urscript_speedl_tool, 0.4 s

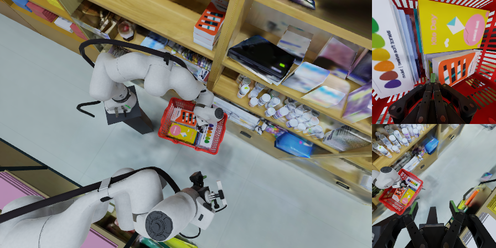R 92 743 -103, 46 88 13, 28 -1 -96, 90. L 102 1286 319, -28 95 9, -90 -30 32, 0. Camera 782, 0 97 22, 100 0 0

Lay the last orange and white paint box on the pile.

speedl(in_tool([0.000, 0.000, 0.000, 0.00, 0.00, 0.00]), a=5) # right
rq_move(0) # right
speedl(in_tool([-0.002, 0.060, -0.100, -0.61, 0.00, -0.01]), a=5) # left
rq_move(166) # left
